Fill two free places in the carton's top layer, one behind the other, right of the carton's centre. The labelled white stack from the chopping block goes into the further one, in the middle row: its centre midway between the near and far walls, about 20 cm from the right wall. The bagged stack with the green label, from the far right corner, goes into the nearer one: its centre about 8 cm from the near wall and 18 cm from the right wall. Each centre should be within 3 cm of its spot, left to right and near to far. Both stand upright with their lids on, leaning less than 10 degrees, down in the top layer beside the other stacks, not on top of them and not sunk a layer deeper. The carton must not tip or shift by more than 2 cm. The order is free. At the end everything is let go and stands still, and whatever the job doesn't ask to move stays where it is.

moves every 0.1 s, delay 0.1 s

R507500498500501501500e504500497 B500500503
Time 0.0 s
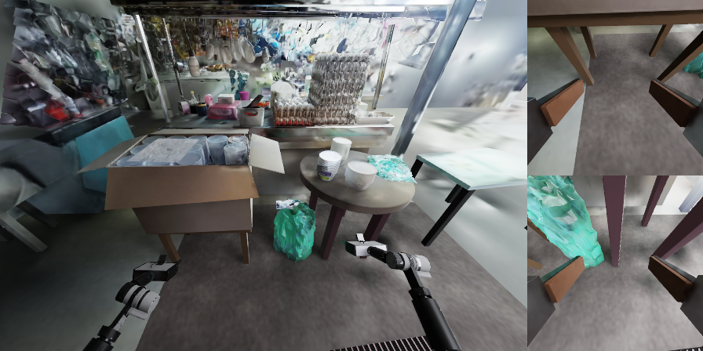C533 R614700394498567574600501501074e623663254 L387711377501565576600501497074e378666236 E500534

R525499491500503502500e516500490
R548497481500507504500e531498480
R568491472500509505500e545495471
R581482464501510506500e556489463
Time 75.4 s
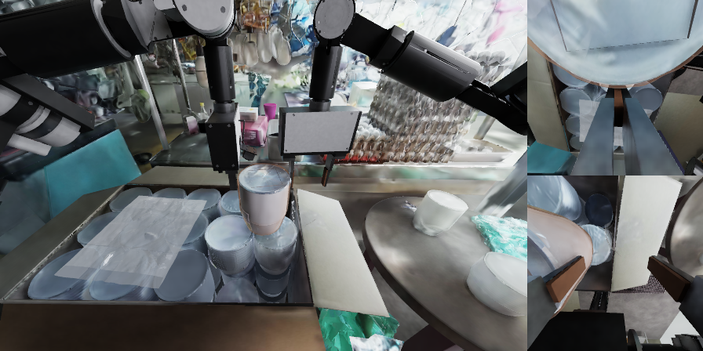C533 R523564335500600500600500505072e600515324 L479563333500600500505500400000e400506316 E500534

R497500487500506500500 L498500496500506500500
R497500488500506501500 L499500496500506500500
R496500487500505501500 L499500495500506500500
R496500487500505500500 L498501495500506499500
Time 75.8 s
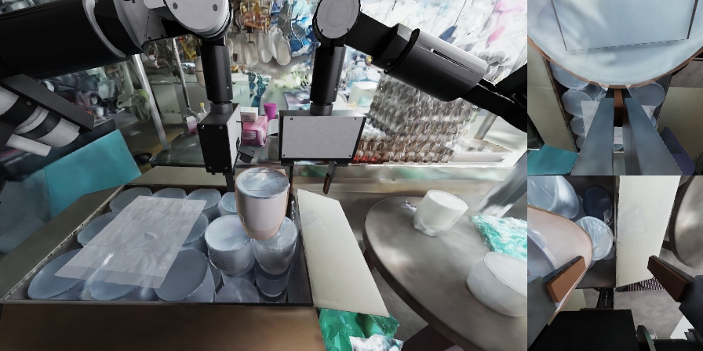C533 R522564329500600500600500496072e600514323 L478563331500600500496500400000e399506316 E500534

R496499487500506500500 L499501496500506499500
R496499487500506500500 L499500496500506500500e498496498
R496500487500505500500 L499500495500506500500e497496497
R496500487500506501500 L499500495500506500500
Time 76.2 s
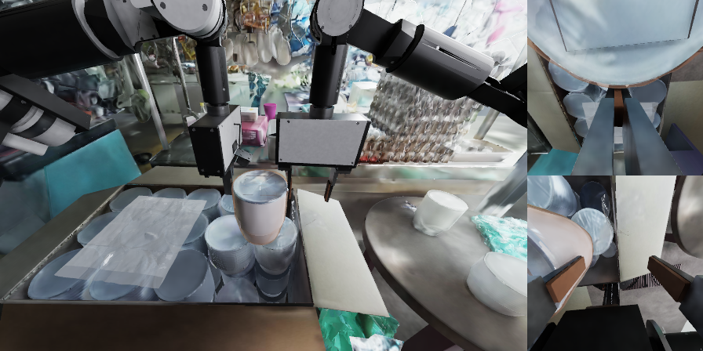C533 R520564324501600500599499487072e599512322 L477564330500600500486500401000e397506316 E500534

R496500487500506501500 L499500495500506500500
R496500487500506500500 L499500496500506499500
R496500487500506500500 L499500496500506499500
R495500487500505500500 L499500495500506500500
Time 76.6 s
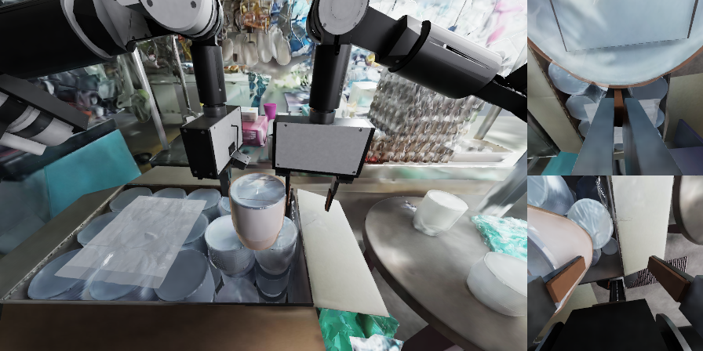C533 R519564318500600500597500477072e599511321 L476564328500600500477500403000e396506316 E500534

R495500487500505500500 L499500495500506500500
R496500488500506500500 L500501495499505500500
R495500488500506500500 L500501495499505500500
R495500487500506500500 L500500495500506500500
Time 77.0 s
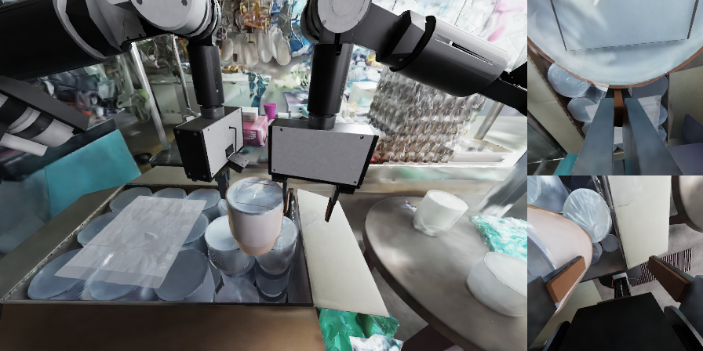C533 R517564312501600499595499469072e597509320 L476564326500600500469500405000e395506317 E500534

R495500487501506501500 L500500495500507499500
R495500488501505501500 L499500495500506499500
R495500488500505500500 L499500495500506500500
R495500487500506500500 L500500495500506500500
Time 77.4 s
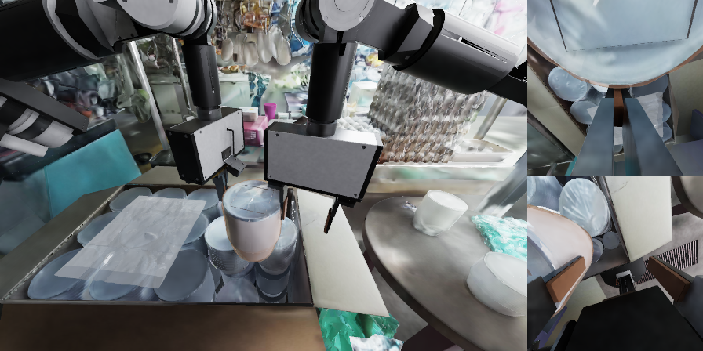C533 R515564306500600500592500460072e596506318 L475564324500600500460500408000e395507317 E500534

R495500488500506500500e496491492 L501501495500506500500
R494500488500506500500 L500501495500506500500
R495500489500506500500 L500500495500506500500
R495500490500505500500 L500500495500505500500
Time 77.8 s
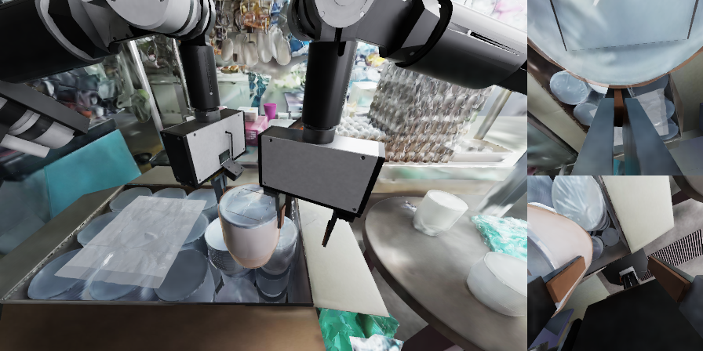C533 R513564301500600500588500453072e594504315 L475564322500600500453500412000e394507317 E500534

R495500490500504500500 L500501496499504499500
R496500492501504500500 L501500497499504499500
R496500493501503500500 L501500496500504500500e500497498
R496500493500503501500 L500501496500504500500
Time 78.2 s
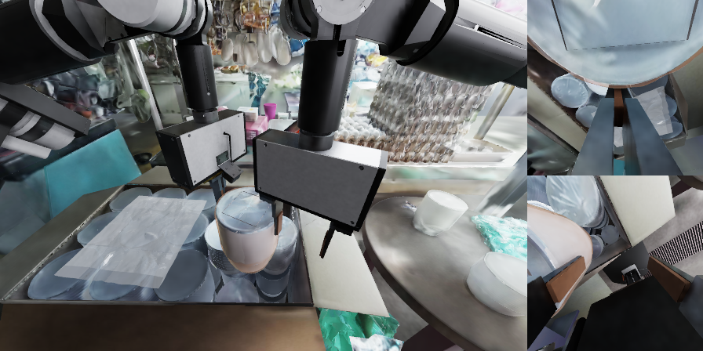C533 R512564297501600500585500447072e592502313 L475564320500600500447500415000e394508318 E500534

R497500494500503501500 L500500497500503500500
R497500495500503500500 L501500497500503500500
R497500495 L501500497
R497500496500502500500 L501500497500502500500
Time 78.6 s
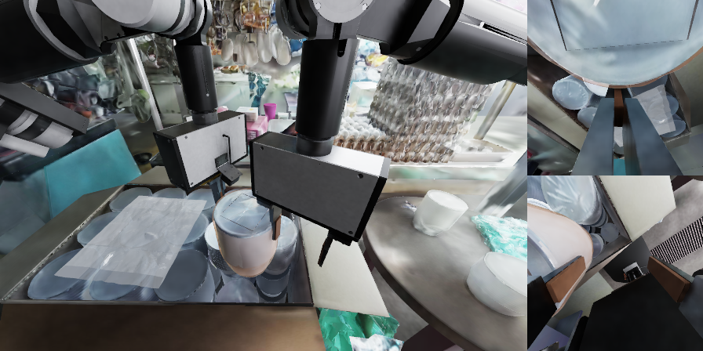C533 R510564294500600500583500444072e591501312 L475564319500600500444500417000e394507317 E500534

R497500496500503500500 L501500497500503500500
R498500497 L500500498
R498500497500502500500 L500500498499502499500
R498500497e500495495 L501500498
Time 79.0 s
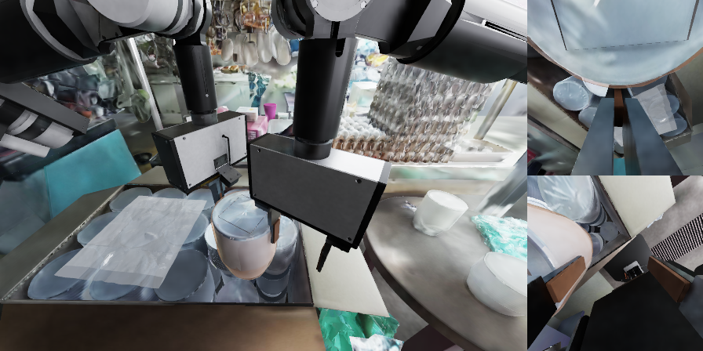C533 R510564292500600499581499441072e590500311 L474564319500600500441500419000e394507317 E500534

R498500498500501501500e500494495 L501501498500502500500
R498499499501501500500
R499500499 L501500498
R498500498500502500500 L501500498500501500500
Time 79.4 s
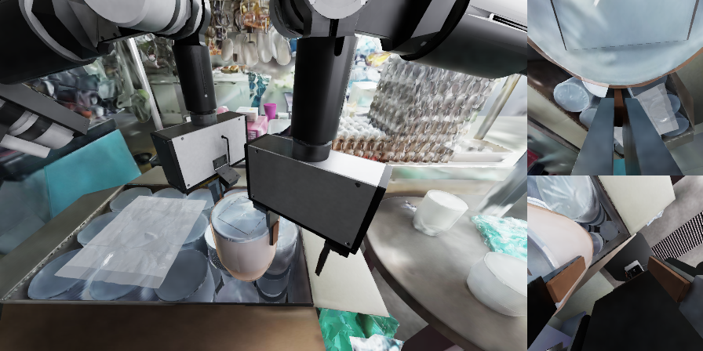C533 R509564291500600500580500440072e589498310 L474564318500600500440500420000e394508318 E500534

R498500498
R499500498 L500500498500502500500
R499500498500501501500
R498500499
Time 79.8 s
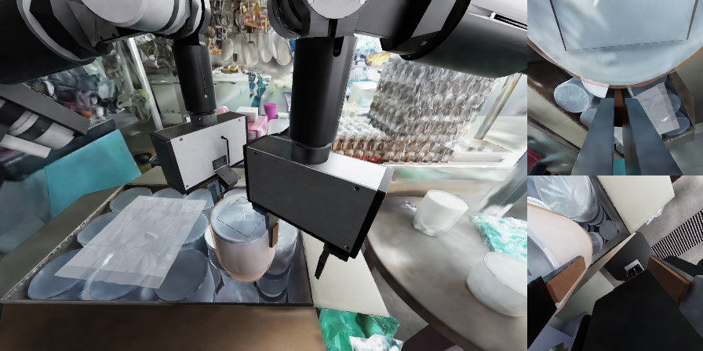C533 R509564290500600500579500438072e589498309 L474564318500600500438500421000e394508318 E500534

R498500499500501500500 L501500499500501499500
R498500498 L501500498
R499500498500502500500 L501500498499502500500
R499500498
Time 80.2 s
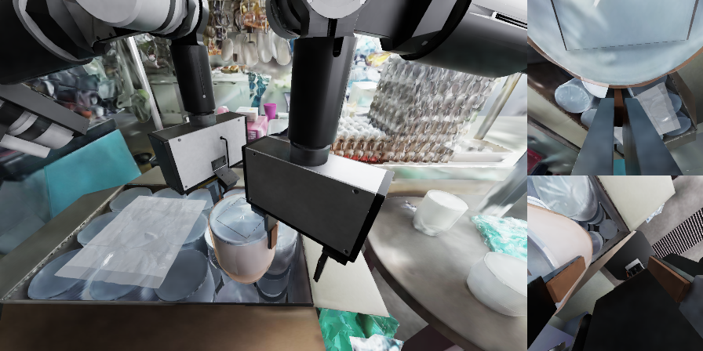C533 R508564289500600499578500437072e589498309 L474564318500600500437500423000e394507317 E500534

Le499496497
Le499496497
hold
hold
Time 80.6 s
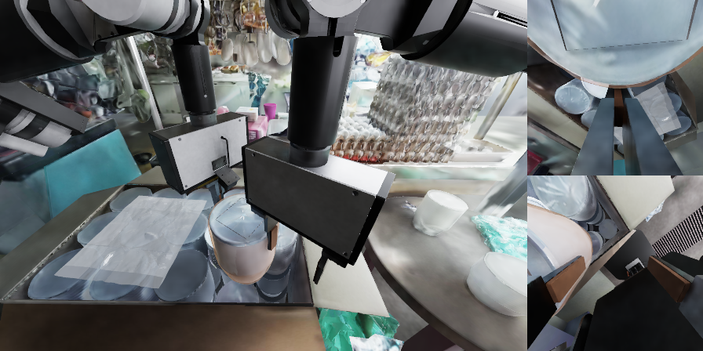C533 R508564289500600499577499437072e588498309 L475564317500600500436500423000e394507317 E500534

hold
R498506500 L500506499
R498512500 L499512498
R499511500 L499512499
R499511500 L499512499
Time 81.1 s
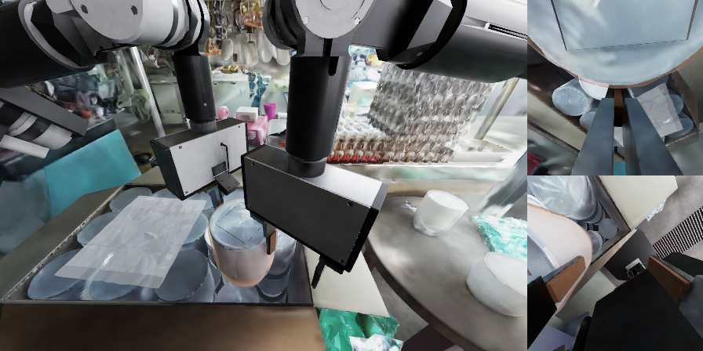C533 R508567289500600499577499437072e588499310 L474567317500600500436500423000e393508318 E500534

R498513500 L499513499
R498511501 L500511499
R498511501 L499511499
R498513500 L498513499
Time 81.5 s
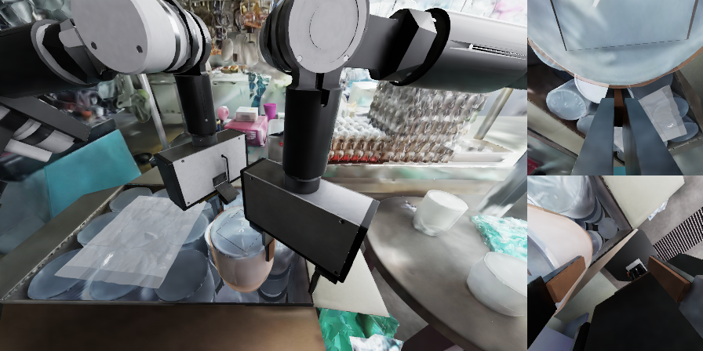C533 R507572289500600499577499437072e587501311 L474572317500600500436500423000e392510320 E500534

R498512500 L499512499
R497511500 L498512499
R496512500e497500499 L497513498
R497511500e497499498 L498511498
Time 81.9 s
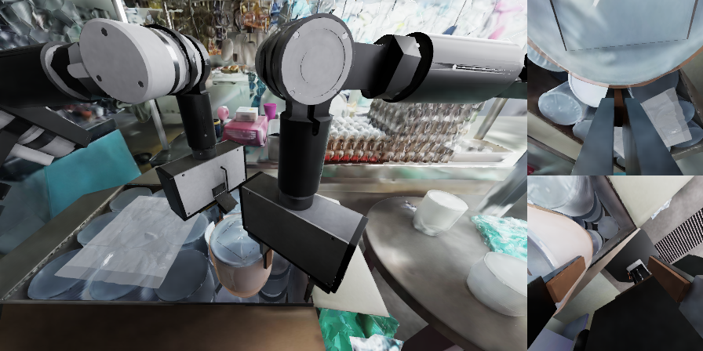C533 R506578288500600499577499436072e586502312 L472578317500600500436500423000e390513321 E500534

R496511500 L497511499
R494512500 L495512499
R495510500 L496510499
R494510500 L496510499
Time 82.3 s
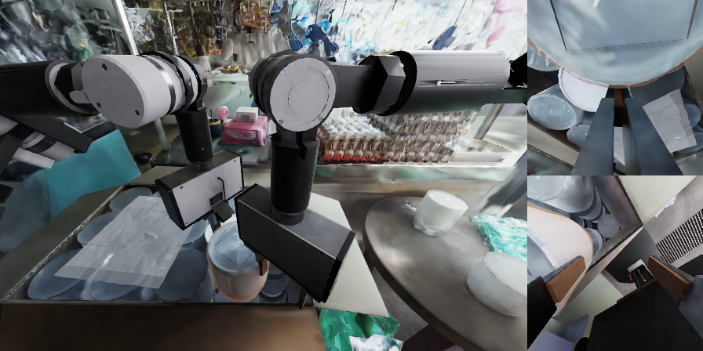C533 R504583288500600499577499437072e584503313 L470583316500600500436500423000e388515323 E500534

R493512500 L494512499
R494511500 L495510499
R495510500 L496510499
R494511500 L495512499
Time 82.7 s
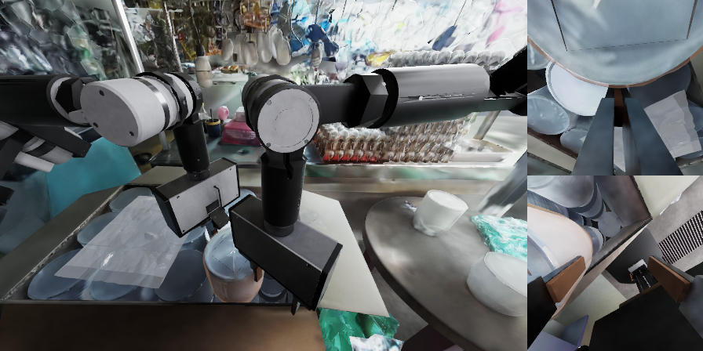C533 R502587288500600499577499437072e581505313 L468587316500600500436500423000e386517324 E500534

R494510500 L495511499
R495511500 L496511499
R495512500 L496512499
R496511500 L497511499
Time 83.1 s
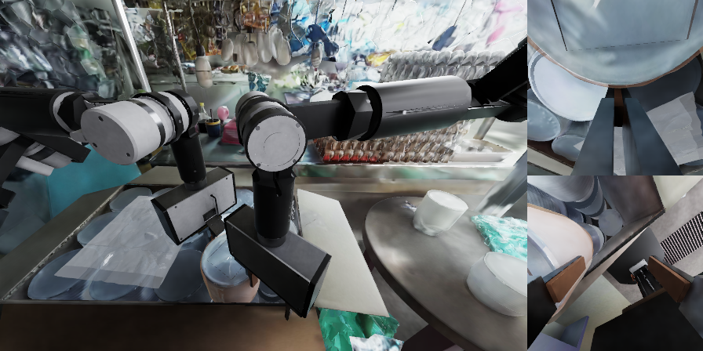C533 R499593288500600499577499437072e578507314 L466593316500600500436500423000e384520325 E500534

R497510500 L498510499
R498510501 L499510499
R498510501 L499510499
R498508500 L499508499
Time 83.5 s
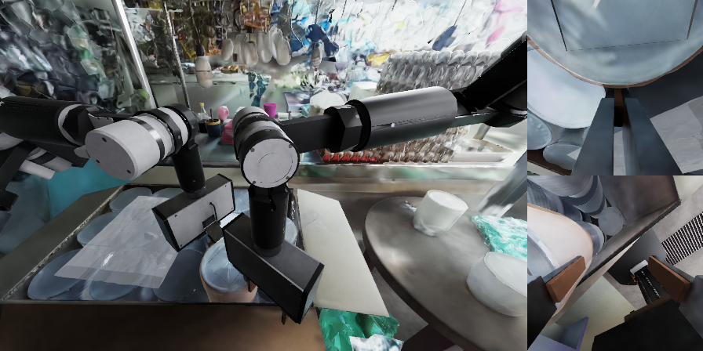C533 R499597288500600499577499437072e577509315 L465597316500600500436500423000e383522326 E500534

R499507500 L500507499
R500507501 L501507499
R500506501 L501506500
R499505501 L500506500
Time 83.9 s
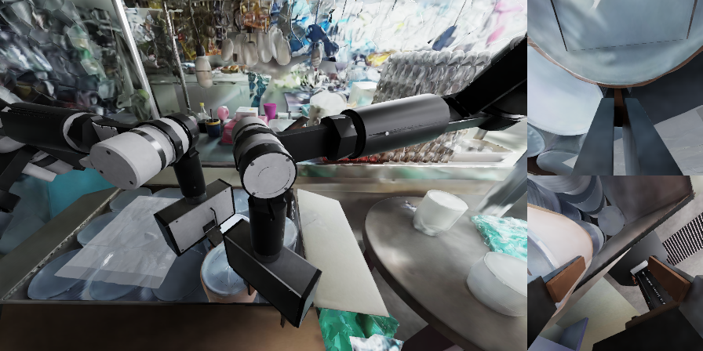C533 R499600288500600499577499437072e576510315 L465599316500600500436500423000e383524327 E500534

R499505501 L500506499
R499505500 L501505499
R499504500 L501503499
R500503501 L501503499
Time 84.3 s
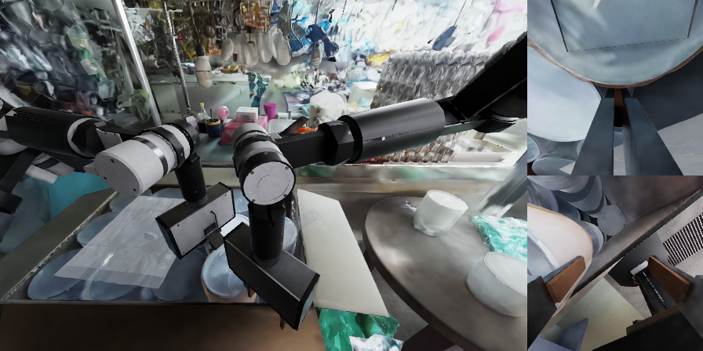C533 R498602287500600499577499437072e575511316 L465602316500600500436500423000e383525328 E500534

R500503501 L501504500
R499503501 L500504500e501508503
R499503501 L500503499e501508503
R499503500 L501503499
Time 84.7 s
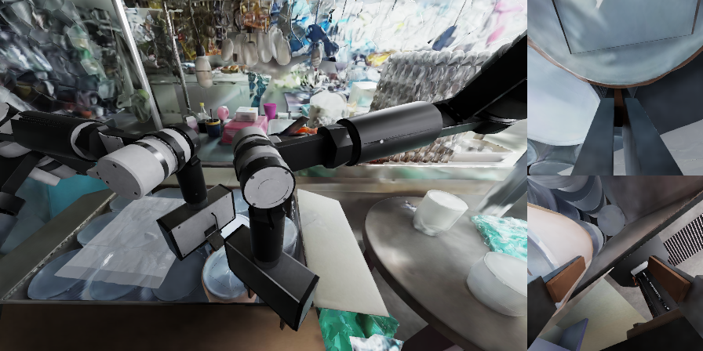C533 R498603288500600499577499437072e575512316 L465603316500600500436500423000e383527328 E500534

R499502500 L501503499
R500502501 L501502499
R500503501 L501502499
R499502501 L501503500
